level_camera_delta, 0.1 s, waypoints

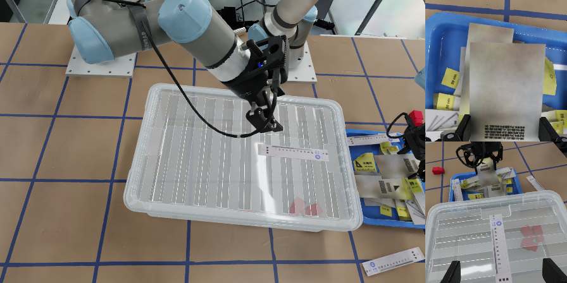R 178 484 353, 68 73 -5, -15 8 -99, 87. L 610 698 334, 1 100 1, -8 -1 100, 73. Camera 830, 5 87 49, 100 -6 0

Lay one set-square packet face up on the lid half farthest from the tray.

R520400510534533492501 L480380510502467513488
